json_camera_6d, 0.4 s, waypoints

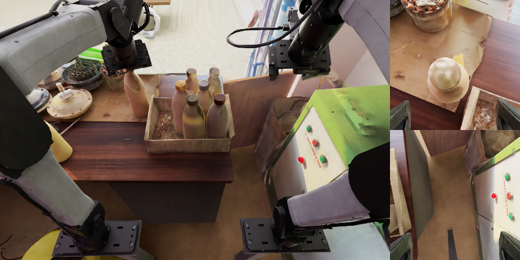R 230 -135 476, 12 25 96, 99 3 -13, 73. L -200 -195 590, -21 2 98, 93 -29 21, 73. Camera 568, -2 -62 -78
{"right": {"position": [0.230, -0.135, 0.476], "rotation": [0.058, -0.968, 0.243, 0.991, 0.026, -0.132], "gripper": 0.073}, "left": {"position": [-0.200, -0.195, 0.590], "rotation": [-0.290, -0.956, -0.038, 0.934, -0.292, 0.208], "gripper": 0.073}}

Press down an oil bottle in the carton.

{"right": {"position": [0.230, -0.135, 0.476], "rotation": [0.057, -0.968, 0.243, 0.991, 0.025, -0.133], "gripper": 0.074}, "left": {"position": [-0.207, -0.192, 0.590], "rotation": [-0.287, -0.957, -0.035, 0.933, -0.287, 0.215], "gripper": 0.074}}
